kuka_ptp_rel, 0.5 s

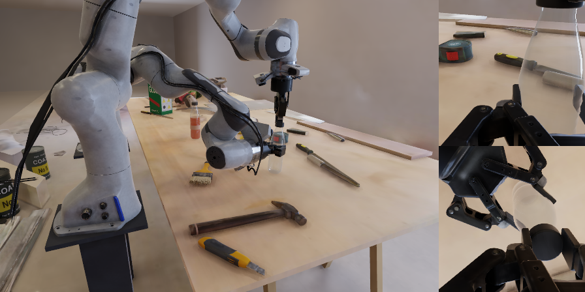R joints -25 18 36 -112 -14 125 43, 598 -214 202, 0 -1 -100, 44 90 -1, 32. L joints -73 67 22 -69 69 111 48, 598 -216 108, 90 40 -15, 40 -91 0, 53. Camera 33 -1018 450, 35 87 -34, 93 -37 0

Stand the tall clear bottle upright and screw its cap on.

R: PTP_REL {A1 6.64, A2 -0.47, A3 -6.20, A4 1.95, A5 1.50, A6 -1.30, A7 13.97}
R: GRIP(0.4)
L: PTP_REL {A1 0.08, A2 0.12, A3 -0.08, A4 0.24, A5 0.01, A6 -0.07, A7 0.11}
L: GRIP(12.5)
